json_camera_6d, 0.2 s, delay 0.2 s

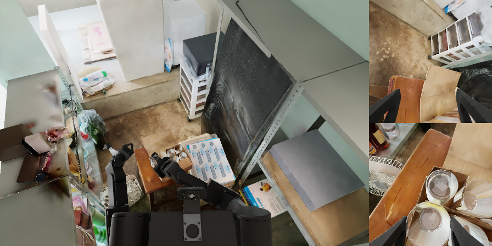R -147 242 1283, -50 7 86, 64 -64 42, 49. L -316 141 1271, 19 -45 87, 67 -58 -45, 66. Camera 1289, 2 -55 -84
{"right": {"position": [-0.147, 0.242, 1.283], "rotation": [-0.582, -0.764, -0.278, 0.642, -0.642, 0.419], "gripper": 0.049}, "left": {"position": [-0.316, 0.141, 1.271], "rotation": [-0.714, -0.674, -0.190, 0.673, -0.584, -0.454], "gripper": 0.066}}

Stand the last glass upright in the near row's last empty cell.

{"right": {"position": [-0.147, 0.242, 1.282], "rotation": [-0.582, -0.765, -0.275, 0.641, -0.640, 0.425], "gripper": 0.062}, "left": {"position": [-0.316, 0.141, 1.271], "rotation": [-0.713, -0.675, -0.190, 0.674, -0.585, -0.452], "gripper": 0.066}}
